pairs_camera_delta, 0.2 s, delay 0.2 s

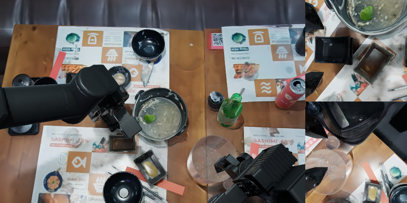R 192 193 846, -7 30 95, -67 -72 18, 59. L -134 22 1024, -10 21 97, -80 57 -21, 84. Camera 1057, 0 -34 -94

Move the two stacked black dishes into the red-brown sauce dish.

R: position x=+78 y=-23 z=-22 rotation rx=-2.0 ry=+4.1 rz=-0.5 grip=+1 | L: position x=+1 y=+0 z=+0 rotation rx=-0.1 ry=+0.1 rz=+0.0 grip=+1
